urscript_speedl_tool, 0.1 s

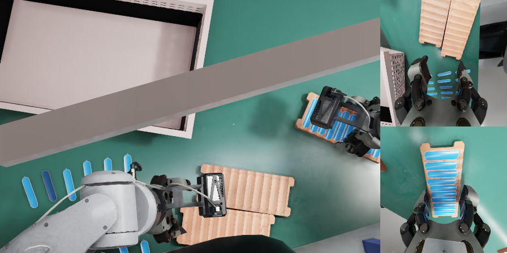R 298 1166 184, -31 94 14, 41 0 91, 78. L -21 1095 27, 37 93 4, 9 0 -100, 64. Camera 1186, 0 99 16, 100 0 0

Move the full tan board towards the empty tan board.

speedl(in_tool([0.093, -0.054, -0.039, 0.15, -0.01, -0.25]), a=5) # right
rq_move(131) # right
speedl(in_tool([0.000, 0.000, 0.000, 0.00, 0.00, 0.00]), a=5) # left
rq_move(122) # left
